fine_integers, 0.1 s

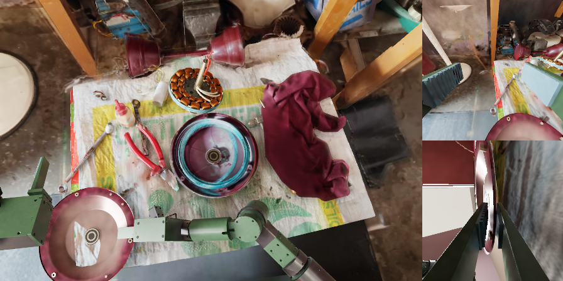R 337 230 40, 8 90 -44, -3 -44 -90, 11. L 464 395 189, 93 -1 -38, 0 -100 2, 86. Camera 287 72 743, 34 -7 -94, -11 -99 4
33664,23028,4001,-20225,828,-614,1079,46445,39473,18862,25927,122,17443,8600

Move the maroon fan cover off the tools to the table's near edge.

33512,23082,3807,-20246,824,-609,3241,46446,39475,18866,25924,129,17444,8600
